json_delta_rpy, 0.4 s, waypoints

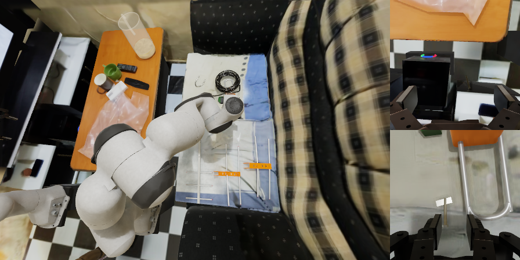R 473 -719 139, 21 0 -98, -2 -100 0, 28. L 329 277 413, 0 0 -100, -100 -2 0, 85. Camera 144 -641 1034, 28 11 -95, 3 -99 -11

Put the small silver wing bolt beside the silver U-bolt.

{"right": {"position": {"x": -5.3, "y": 10.1, "z": -3.1}, "rotation": {"roll": 0.0, "pitch": -1.0, "yaw": 1.0}}}
